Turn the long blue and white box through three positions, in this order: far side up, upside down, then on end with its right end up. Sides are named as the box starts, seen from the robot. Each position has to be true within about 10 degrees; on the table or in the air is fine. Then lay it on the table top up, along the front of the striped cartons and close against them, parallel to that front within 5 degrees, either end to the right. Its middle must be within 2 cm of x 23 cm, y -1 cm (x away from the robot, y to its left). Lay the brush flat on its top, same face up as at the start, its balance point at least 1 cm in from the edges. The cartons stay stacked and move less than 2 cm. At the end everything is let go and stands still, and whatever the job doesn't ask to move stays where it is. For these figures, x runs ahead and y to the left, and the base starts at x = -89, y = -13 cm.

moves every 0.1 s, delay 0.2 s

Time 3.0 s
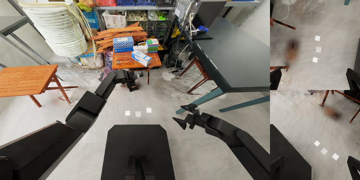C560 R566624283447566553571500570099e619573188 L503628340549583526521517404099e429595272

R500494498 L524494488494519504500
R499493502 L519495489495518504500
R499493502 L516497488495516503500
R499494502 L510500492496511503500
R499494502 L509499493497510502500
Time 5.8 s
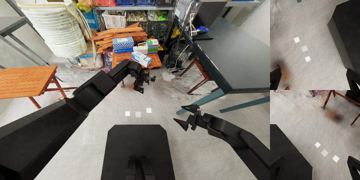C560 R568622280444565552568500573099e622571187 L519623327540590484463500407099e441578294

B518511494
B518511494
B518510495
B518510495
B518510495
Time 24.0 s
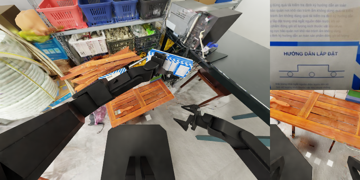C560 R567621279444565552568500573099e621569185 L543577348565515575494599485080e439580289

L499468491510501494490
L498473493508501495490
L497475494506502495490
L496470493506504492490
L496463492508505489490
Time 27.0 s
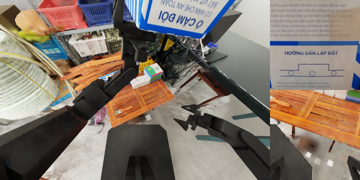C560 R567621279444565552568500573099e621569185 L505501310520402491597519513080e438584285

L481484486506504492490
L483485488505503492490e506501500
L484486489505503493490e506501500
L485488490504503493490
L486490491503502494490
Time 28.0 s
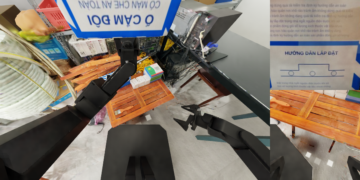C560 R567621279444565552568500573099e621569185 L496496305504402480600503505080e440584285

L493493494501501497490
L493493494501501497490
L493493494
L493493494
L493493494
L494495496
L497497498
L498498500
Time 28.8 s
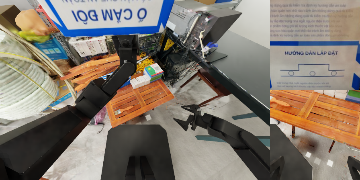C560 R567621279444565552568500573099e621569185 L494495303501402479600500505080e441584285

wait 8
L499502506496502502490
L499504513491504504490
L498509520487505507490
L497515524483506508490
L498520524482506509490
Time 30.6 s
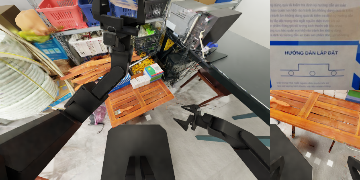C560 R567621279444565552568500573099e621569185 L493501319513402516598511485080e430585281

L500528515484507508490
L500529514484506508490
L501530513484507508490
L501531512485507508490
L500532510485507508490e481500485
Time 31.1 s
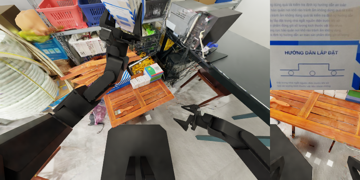C560 R567621279444565552568500573099e621569185 L495515332530417547593514465080e420585275

L499533509484507508490e481500484
L496534508484506507490
L495532507486505508490
L496533505486506508490
L498535503484507507490
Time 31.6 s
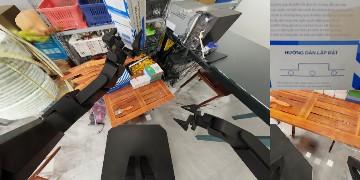C560 R567621279444565552568500573099e621569185 L497533339547440565585511448080e412584270

L497523500491503505490
L495523499492503505490
L497529499489505506490
L495532500488505507490
L494529500490504506490
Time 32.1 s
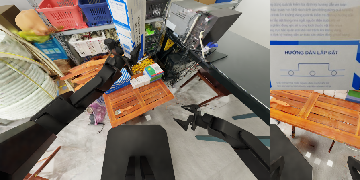C560 R567621279444565552568500573099e621569185 L498547340559462571578504437080e406582267

L494518501494502504490e493499492
L494510500497500502490e496501493
L493507501498499502490
L495507501498499504490
L496515500496500508490
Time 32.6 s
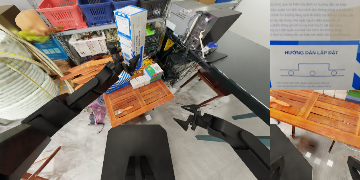C560 R567621279444565552568500573099e621569185 L498559340566478572573499432080e402580264

L496522498494502512490
L494527497492502515490
L493527498491502516490
L492526495491503515490
L490526494491503515490
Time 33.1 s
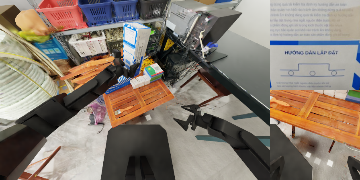C560 R567621279444565552568500573099e621569185 L499572338570502571571502430080e399578264

L487527492491503516490
L486526491491503516490e489489498
L484525490491503516490e490490498
L484524490491502515490
L480525488491502515490
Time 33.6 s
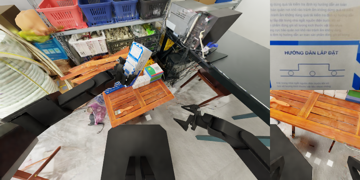C560 R567621279444565552568500573099e621569185 L495589333569538562565505424080e395573264

L479523487491503515490
L485510495496502509490
L485509495496501509490
L480514491493502513490
L484511492495502509490
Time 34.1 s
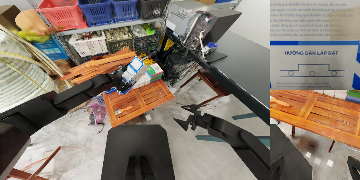C560 R567621279444565552568500573099e621569185 L488603326559563550560506420080e392569264

L480511492495501509490
L476514489492501513490
L480510493495501510490
L479509492495502509490
L475510489492502512490
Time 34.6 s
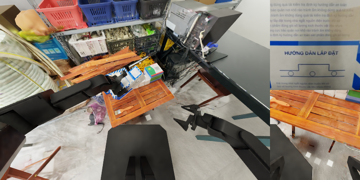C560 R567621279444565552568500573099e621569185 L482611320548580537556504418080e390566265

L478509493495501510490
L475509491495500510490
L471510488492501514490
L476508491494501510490
L477508493495501509490
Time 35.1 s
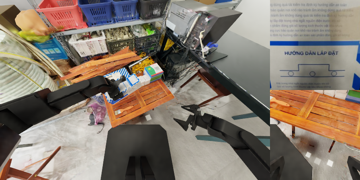C560 R567621279444565552568500573099e621569185 L473617312532592522552502414080e388563265

L473511491493501512490
L476525498495500510490
L483535507498499506490
L487529510499498504490
L495529508
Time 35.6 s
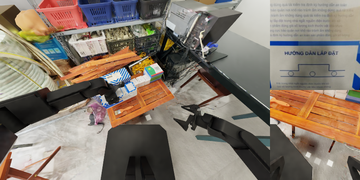C560 R567621279444565552568500573099e621569185 L465625306518598510548500412080e388561266

L501528507
L500529506
L497526505
L495518503
L496515503
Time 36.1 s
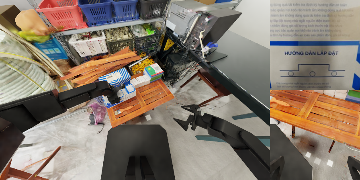C560 R567621279444565552568500573099e621569185 L464635310517598509548500412080e391564268

L498513503
L498513503e505508497
L498513501e504508496
L498511502
L497510504
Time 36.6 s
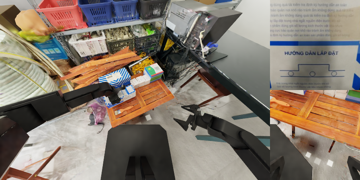C560 R567621279444565552568500573099e621569185 L464642312516598509548500412080e393567269

L498510505
L498508503
L498505501
L498504500
L498504500
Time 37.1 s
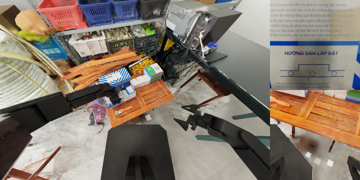C560 R567621279444565552568500573099e621569185 L464645313516598509549500413080e395569269

L498503499
L499502499
L499502499
L499502499
L499502499
L499502499
L499502500
hold
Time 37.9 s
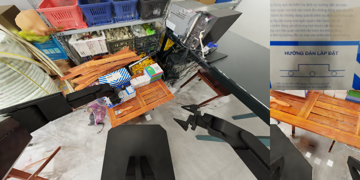C560 R567621279444565552568500573099e621569185 L464646313516598509549500413080e395569269

hold
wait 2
L502503502
L502506504
L503510506500500499490
L503512509
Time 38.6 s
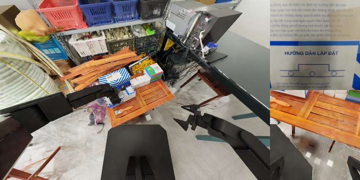C560 R567621279444565552568500573099e621569185 L464647313516598509549500413080e395569269

L498513503
L495512497498499502490
L495510494498499502521
L500500500500500500521 B500500500
L500500500500500500518 B500500500
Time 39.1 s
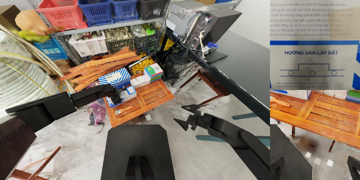C560 R567621279444565552568500573099e621569185 L465650315518598510548500412080e397571270

L498501499
L497501499
L497501499
L497496499
L497490499
L498475500
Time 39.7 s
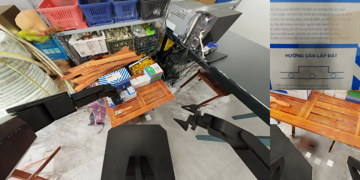C560 R567621279444565552568500573099e621569185 L466650315519598510548500412098e398571270

L497463501
L494460502502497500500
L494465499502494500500
L501479491502490498500
L505490487504486497500
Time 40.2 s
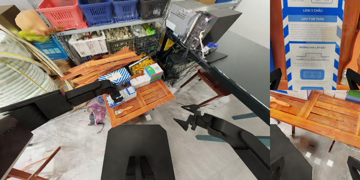C560 R567621279444565552568500573099e621569185 L468637316518598512551501414098e395568270

L505502479503484497500
L507506475502483497500
L509504478503483497500e507526474
L516502479504484495500e512528476
L519503477503483494500
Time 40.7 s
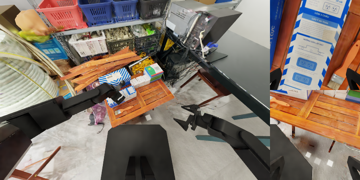C560 R567621279444565552568500573099e621569185 L469632312516595527574506433098e395573262

L516504478503483495500
L515503480503483495500
L516504479502484495500
L515504479503483496500
L515505479503483496500
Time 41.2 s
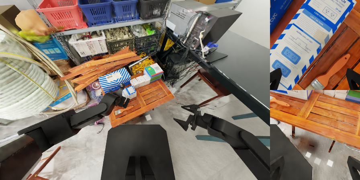C560 R567621279444565552568500573099e621569185 L475633306512590541592506462098e402586252

L515509479501484496500
L513510482502483497500
L508517488502483498500
L504525492501483500500
L497529497502481503500
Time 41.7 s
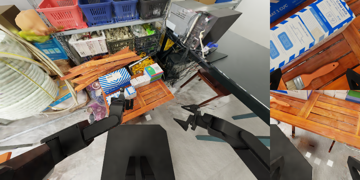C560 R567621279444565552568500573099e621569185 L481632301503585553600501494098e416598244

L497529501502481503500
L498529500501482503500
L496527499501484503500e535514474
L496522497500488502500e529511473
L496522492498489501500
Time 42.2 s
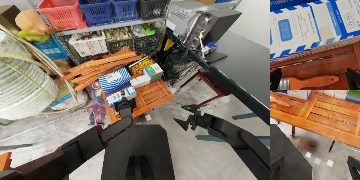C560 R567621279444565552568500573099e621569185 L481640303486580558597500524098e430605238

L496518496499492502500
L497517497498492501500
L499517495498493501500e523504482
L499516493498494501500e521504480
L499516490498493501500
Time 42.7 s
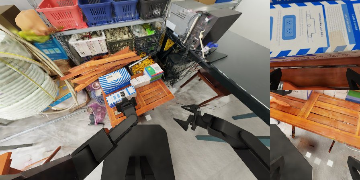C560 R567621279444565552568500573099e621569185 L480645306474576559591499541098e442609231

L498515494499494501500
L498513494497496500500
L500510492496499500500
L498508493497501501500
L498508493
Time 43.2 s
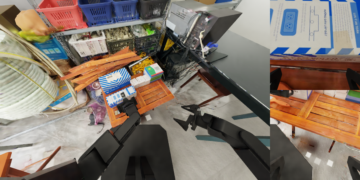C560 R567621279444565552568500573099e621569185 L480648307469575558587498549098e450610227

L498507493e501500494
L497507493
L497508492
L500508492
L500507493
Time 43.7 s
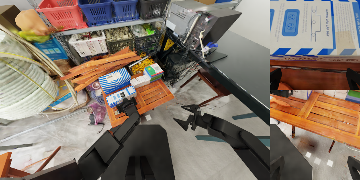C560 R567621279444565552568500573099e621569185 L479648306468575558587499549098e450610226

L500507493
L500507493
L500507493
L500507493
L500506494
L501503497
L501501498
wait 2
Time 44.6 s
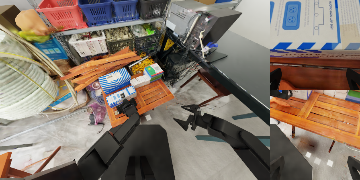C560 R567621279444565552568500573099e621569185 L479650305468576556587500549098e450610226

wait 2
L499501501
L498501503
L495500507
L492500510
L490499513
L488497516
L487496517
L484497517
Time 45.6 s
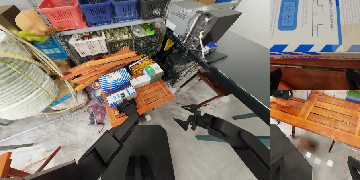C560 R567621279444565552568500573099e621569185 L479651306469577555587500549098e450610226

L482498518
L481498518
L480497519502500503500
L478496521502499503500
L476496522502499503500
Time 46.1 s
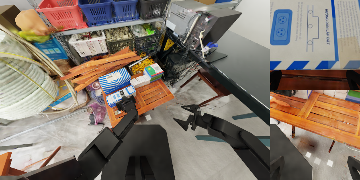C560 R567621279444565552568500573099e621569185 L478651311471579555588499548099e448610230

L476496522502499503500
L477495520502499503500
L478495518502499503500
L480496516502499503500
L481496514502499503500
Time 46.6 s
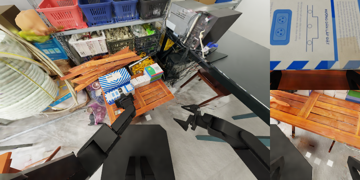C560 R567621279444565552568500573099e621569185 L474651316471578555588499548099e446609233

L485495508501499503500
L487494503501499503500
L494490493502499503460
L499488484502500503460
L505490480501506501460
